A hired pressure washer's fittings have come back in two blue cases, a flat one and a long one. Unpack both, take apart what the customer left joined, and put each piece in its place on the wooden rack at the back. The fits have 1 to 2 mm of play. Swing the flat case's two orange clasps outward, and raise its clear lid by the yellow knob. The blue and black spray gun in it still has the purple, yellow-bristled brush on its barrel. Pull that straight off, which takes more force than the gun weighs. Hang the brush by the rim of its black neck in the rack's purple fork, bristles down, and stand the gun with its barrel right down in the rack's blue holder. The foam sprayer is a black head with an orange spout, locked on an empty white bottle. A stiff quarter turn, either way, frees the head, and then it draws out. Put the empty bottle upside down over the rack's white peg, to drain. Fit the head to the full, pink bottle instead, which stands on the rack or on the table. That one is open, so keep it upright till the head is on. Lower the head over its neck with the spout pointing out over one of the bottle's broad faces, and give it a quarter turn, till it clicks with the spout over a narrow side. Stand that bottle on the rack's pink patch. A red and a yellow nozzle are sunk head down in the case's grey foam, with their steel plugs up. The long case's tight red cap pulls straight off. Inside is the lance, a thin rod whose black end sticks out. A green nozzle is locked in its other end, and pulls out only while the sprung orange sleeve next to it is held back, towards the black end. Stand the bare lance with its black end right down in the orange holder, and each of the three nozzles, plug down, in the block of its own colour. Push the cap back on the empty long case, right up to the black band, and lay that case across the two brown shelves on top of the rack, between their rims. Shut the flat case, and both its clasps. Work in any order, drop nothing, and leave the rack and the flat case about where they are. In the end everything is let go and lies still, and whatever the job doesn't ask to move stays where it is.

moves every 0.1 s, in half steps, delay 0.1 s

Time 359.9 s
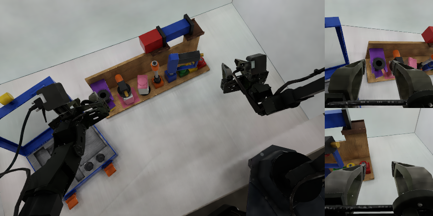C569 R557656351476533591403498475043 L445638310487557581408523469048

L463470496502496504500
L476468502505498503500
L472466504505496503500
L472464504505496503500
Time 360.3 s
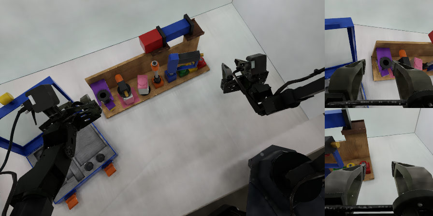C569 R557656351476533591403498475043 L440637308485559579408522466048

L464462502505494503500
L461462502504494505500
L462464501504496505500
L462464501504496505500
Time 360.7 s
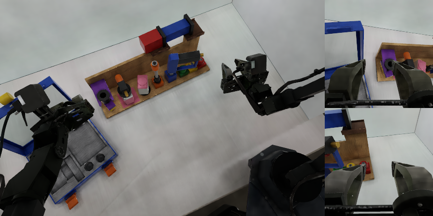C569 R557656351476533591403498475043 L435635307483561578410522463048

L464462502503496507500
L472466504504498505500
L472466504504496505500
L468466502502496504500
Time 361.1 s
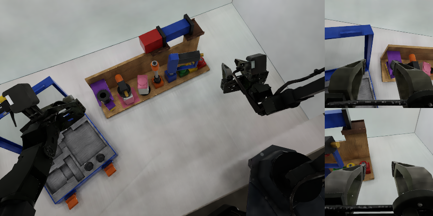C569 R557656351476533591403498475043 L430634306481562576411521460048

L462462501501494505500
L461464500501494505500
L461462502502496508500
L461462502503496507500
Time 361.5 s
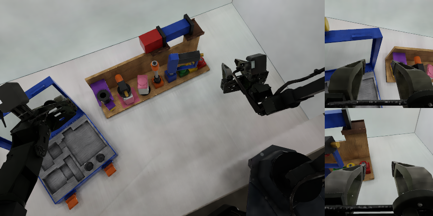C569 R557656351476533591403498475043 L425632304478564573412520456048

L462464501503494507500
L472466504504496505500
L472468504503496507500
L468466502501496505500
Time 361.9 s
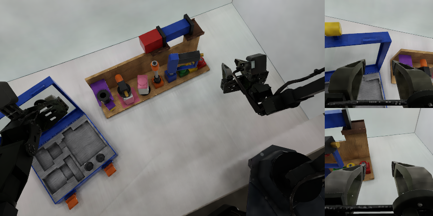C569 R557656351476533591403498475043 L420631303475566571414518453048

L461464502500494507500
L460466501500494507500
L461466502500494507500
L461470500499494506500
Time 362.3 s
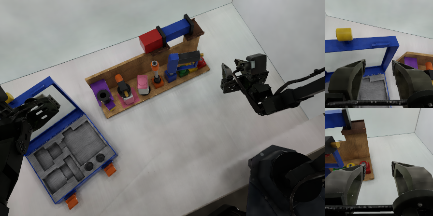C569 R557656351476533591403498475043 L415629302471568568415516449048

L468472502501496505500
L470476503501496505500
L469476505499496506500
L469478505497494505500
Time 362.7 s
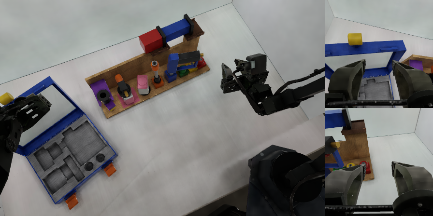C569 R557656351476533591403498475043 L411627301468569565417513446048

L468480502497494505500
L472482504499496506500
L474482505499496506500
L475482506499496506500
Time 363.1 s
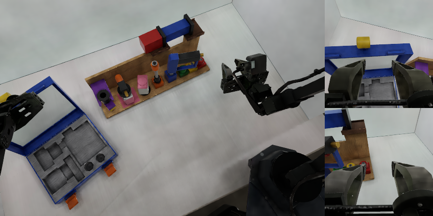C569 R557656351476533591403498475043 L407626301465571561419510442048

L478482506500498504500
L480482507499498506500
L478484506499496506500
L480484507499498506500
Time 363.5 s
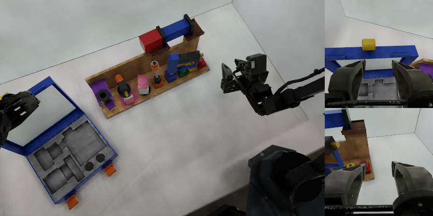C569 R557656351476533591403498475043 L404626300463572558421507440048

L481482508499498506500
L481484508499498506500
L481484508500496504500
L481484508501498505500
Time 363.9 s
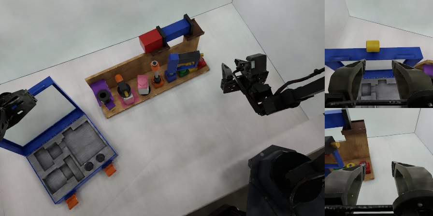C569 R557656351476533591403498475043 L402626300460574555422504438048

L481484508499498506500
L480484507499496506500
L481484508499496506500
L483482506499498506500
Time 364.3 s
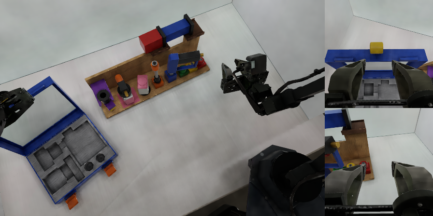C569 R557656351476533591403498475043 L400626300458575552424502435048

L486484508
L490484508
L492484509
L492484509
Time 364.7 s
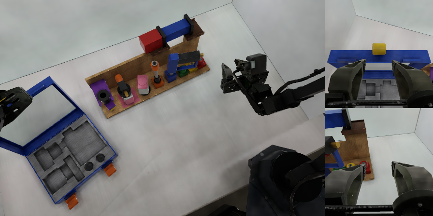C569 R557656351476533591403498475043 L399626300457575550425500434048

L492484509
L493486508
L494488506
L497492505
L498496503
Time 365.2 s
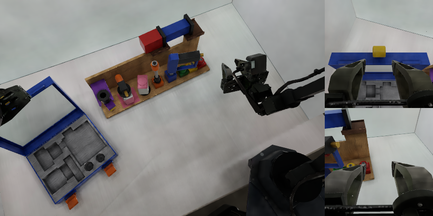C569 R557656351476533591403498475043 L398624300456574551424500435048

hold
hold
hold
hold
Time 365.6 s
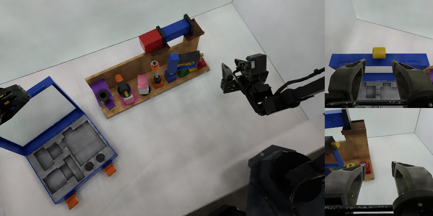C569 R557656351476533591403498475043 L398624301456574551424500435048

L494506506
L492514514
L487520518
L484522519
L486520515
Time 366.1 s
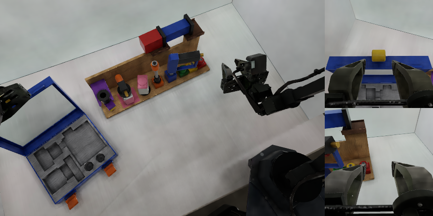C569 R557656351476533591403498475043 L396626303456574551424500435048

L486522515
L485522517
L485522517
L490516513
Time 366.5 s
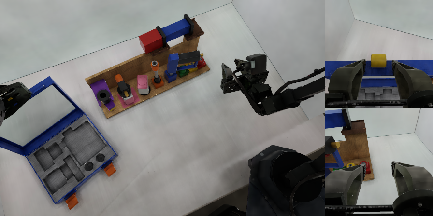C569 R557656351476533591403498475043 L394630306456574551424499435048

L492510509
L497502505
hold
hold
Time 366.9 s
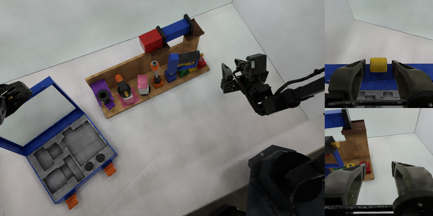C569 R557656351476533591403498475043 L393632307456574551424499435048

hold
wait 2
L500500500503500499460
L500500500503500499460
L500502500500500500466
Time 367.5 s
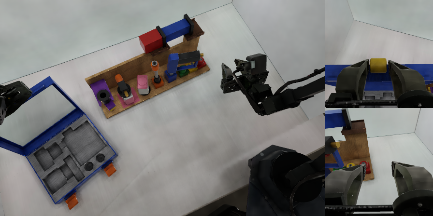C569 R557656351476533591403498475043 L393632307456573552424500435031

L501502498500500500474
L501500498500500500474
L501502498500500500474
L509500489498500499490
L517494480497500498490
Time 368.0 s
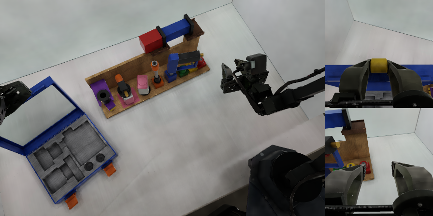C569 R557656351476533591403498475043 L392632307456573552424500435028

L517496480
L521496477496500495490
L523494474494500494490
L526492469494500494490
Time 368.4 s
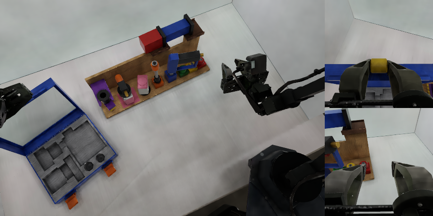C569 R557656351476533591403498475043 L395631304457575551424500435028

L521494477
L519496476495500497490
L523496474495500497490
L527496470493500496490
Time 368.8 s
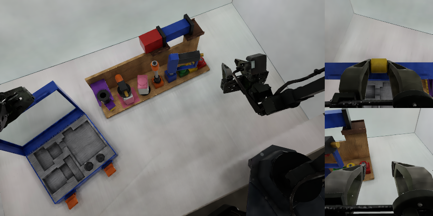C569 R557656351476533591403498475043 L398630301458576549424500435028

L526496469496500495490
L529498471494500494490
L527498470493500496490
L527498470493500496490
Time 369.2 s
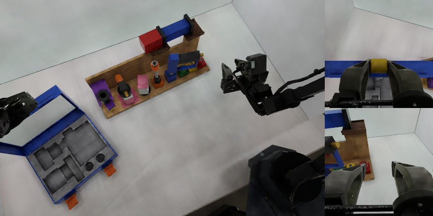C569 R557656351476533591403498475043 L401630297460579547424500435028

L527500470495502497490
L523500477495502497490
L523502477
L527502474496500495490
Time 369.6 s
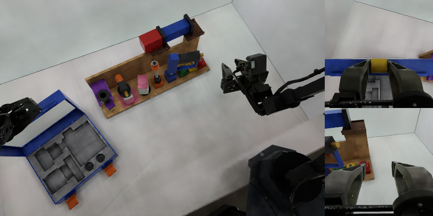C569 R557656351476533591403498475043 L405630293462581545424500435028

L529504471494502494490
L527504470494502494490
L523502477
L523504477495500497490
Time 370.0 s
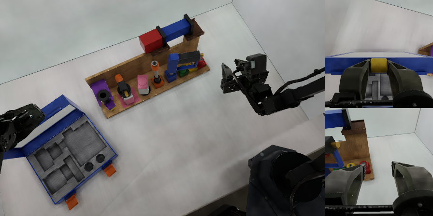C569 R557656351476533591403498475043 L409631288464583542424500435028

L524506475
L528508473496500495490
L529510471493502496490
L523508477495500497490
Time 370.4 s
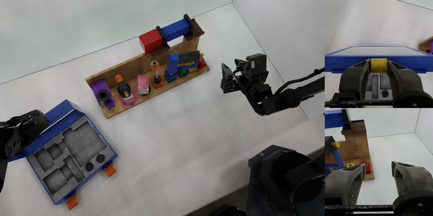C569 R557656351476533591403498475043 L412632284465584541424500435028

L523508477495500497490
L524510475496502495490
L526512471494502494490
L528514473493502496490
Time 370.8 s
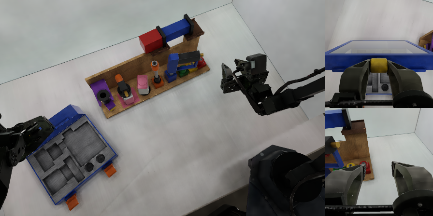C569 R557656351476533591403498475043 L415633280467586539424500435028

L525512478495500497490
L524514479495500497490
L523516477494500494490
L525518473494502494490
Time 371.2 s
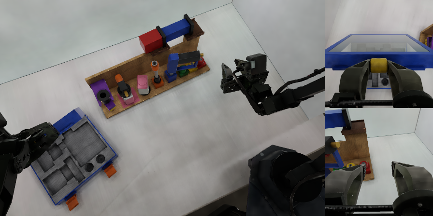C569 R557656351476533591403498475043 L418635277468588536424500434028

L526520471494502494490
L525518478493502496490
L524520479493500496490
L525522478494500494490
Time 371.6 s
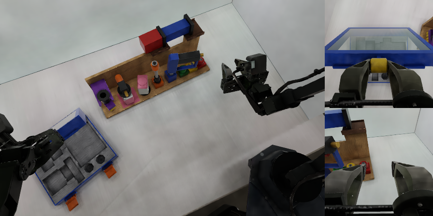C569 R557656351476533591403498475043 L421637273470589534424500435028

L527526474494500494490
L527528474494500494490
L524522479493502496490
L521524480493502496490
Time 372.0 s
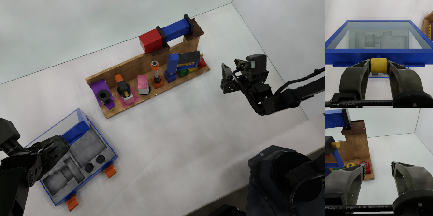C569 R557656351476533591403498475043 L424640270472590532424500435028

L522526478494500494490
L525532478492500493490
L523532477494500494490
L521530480493500496490
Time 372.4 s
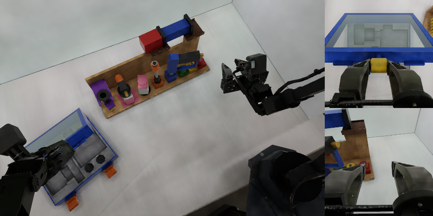C569 R557656351476533591403498475043 L427643267474592530424500435028

L520530482493502496490
L521534480492500493490
L522536478492500493490
L524538479492502493490
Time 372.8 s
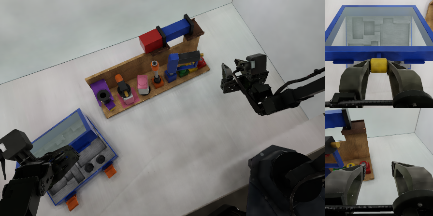C569 R557656351476533591403498475043 L429646264476593528424500435028

L519534483493502496490
L519536483493502496490
L520540482491500495490
L520542482492500493490
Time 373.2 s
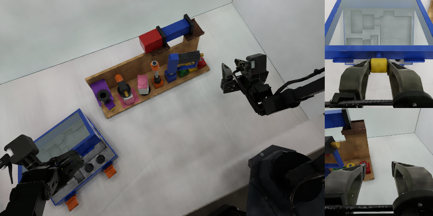C569 R557656351476533591403498475043 L431650261478594526424500435028

L520544482492500493490
L517538482491500495490
L518538485491502495490
L518540485492500493490
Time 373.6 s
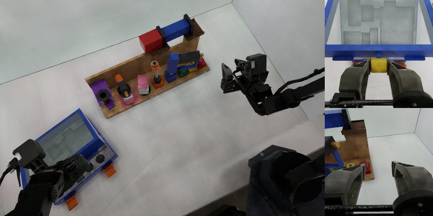C569 R557656351476533591403498475043 L433655259480595523424500435028

L519542483492500493490
L517544482491502495490
L515536486493500496490
L514536488493502496490
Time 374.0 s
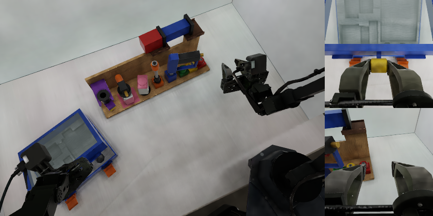C569 R557656351476533591403498475043 L435660257482596521424500435028

L515540486494502494490
L515542486492502493490
L515542486491500495490
L513530489495500497490
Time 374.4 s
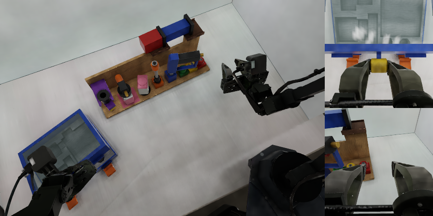C569 R557656351476533591403498475043 L437665255484597518424500435028

L512530491495502497490
L511534490493502496490
L512536488494502494490
L512534488494502494490
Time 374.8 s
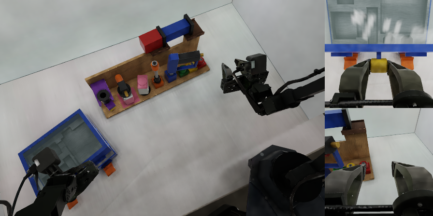C569 R557656351476533591403498475043 L437668254486598516425500434028

L510524492495502497490
L510524492495502497490
L508524491
L508526491
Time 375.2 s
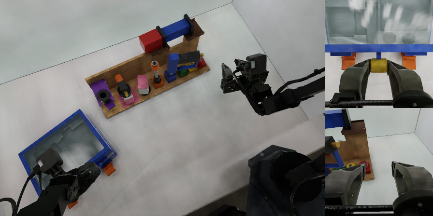C569 R557656351476533591403498475043 L438672254487598515425500434028

L510524492495502497490
L508524491495502497490
L509518493
L507518492
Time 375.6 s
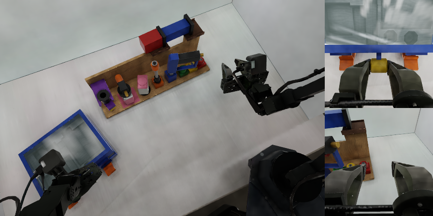C569 R557656351476533591403498475043 L439674253488598514425500434028

L507518492495502497490
L507518492
L507520492
L507520492
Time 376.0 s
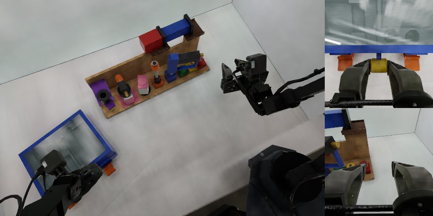C569 R557656351476533591403498475043 L439676253489598513424500434028

L506518494
L507518492495502497490
L506518494
L506518494
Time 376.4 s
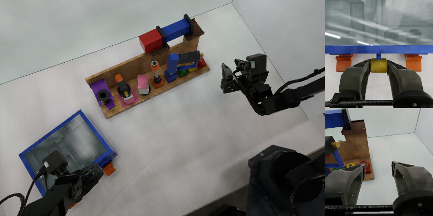C569 R557656351476533591403498475043 L439678253489599513424500435028

L506518494
L506516494
L506512494
L505510496
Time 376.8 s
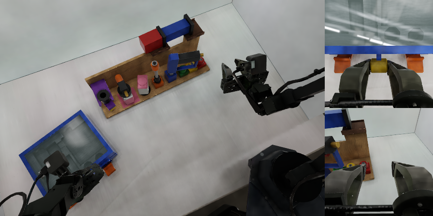C569 R557656351476533591403498475043 L439679253490599512424500435028

L507508497
L506508494
L505506496
L503506495
L503504495
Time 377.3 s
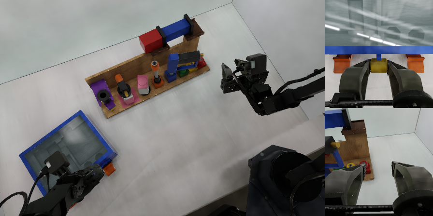C569 R557656351476533591403498475043 L439680253490599512424500435028

L503504495
L502502497
hold
L502502497
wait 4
L503500499498500499515
L501500498498500499515
L500500500498500499513
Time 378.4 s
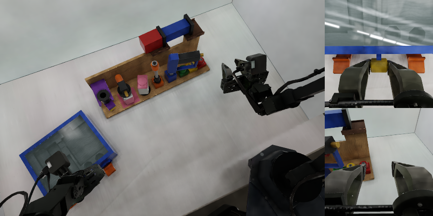C569 R557656351476533591403498475043 L440680252490599511424500435035

hold
hold
L497498505
L497498505
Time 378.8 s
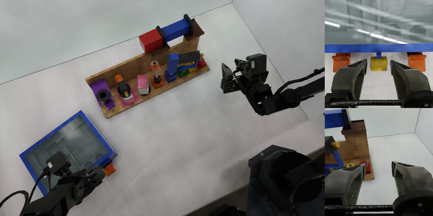C569 R557656351476533591403498475043 L440681252491599510424499436042

L506498494
L514498485
L520498479
L524498472
L525498470
L524498472
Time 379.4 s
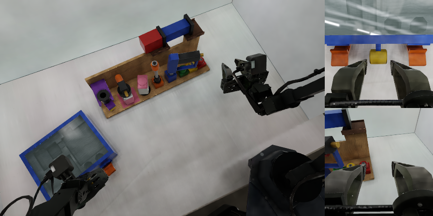C569 R557656351476533591403498475043 L443681249491599510424500435042

L525498470
L525498470
L523498469
L516500477
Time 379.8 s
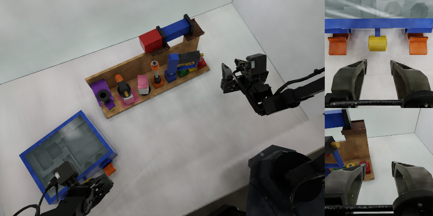C569 R557656351476533591403498475043 L446680245491599510424500435042

L508500486
L517502491511500497500
L526504495522502494500
L525502497522502494500
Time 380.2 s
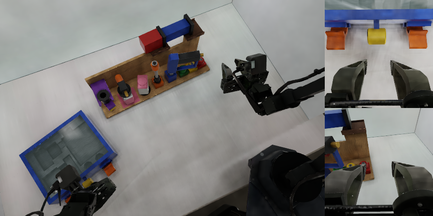C569 R557656351476533591403498475043 L449681243492599514424503436042

L524504503519502495500
L526506511519504495500
L528508512521506496500
L523508504514504497500
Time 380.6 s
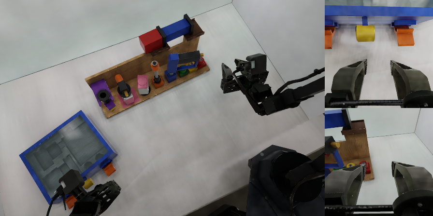C569 R557656351476533591403498475043 L453681246495596528423514438042

L519510504511504497500
L518510506510504499500
L519510507510504499500
L518510506508504498500
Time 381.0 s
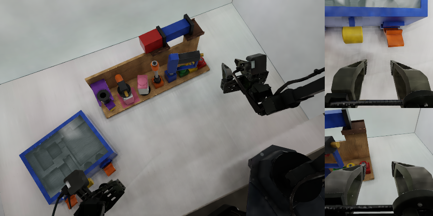C569 R557656351476533591403498475043 L456682249497593537422520441042

L516510505508502498500
L512510503508502498500
L511508497
L510508494503502499500
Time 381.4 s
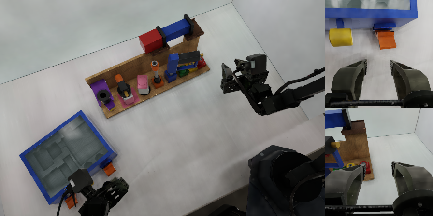C569 R557656351476533591403498475043 L458682252498590543421525444042

L511508497503502499500
L511508497503504499500
L511506497504504500500
L509506496
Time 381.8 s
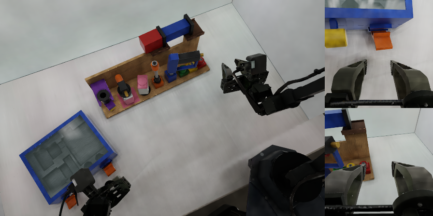C569 R557656351476533591403498475043 L460683254499589546421527445042

L510508494504502500500
L509508496
L509506496504504500500
L509508493
